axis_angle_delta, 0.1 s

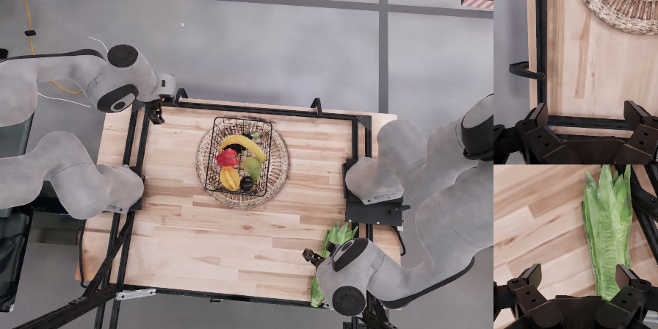R -274 -245 146, 14 -9 -99, -53 -85 1, 85. L 261 285 183, 0 0 -100, -100 2 0, 85. Camera -143 2 1130, 20 -1 -98, -4 -100 0

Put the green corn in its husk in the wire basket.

right position: -2.2 -2.1 -1.1; rotation: -0.20 -0.66 0.73 2.7; gripper: 8.5
left position: 0.0 0.0 0.0
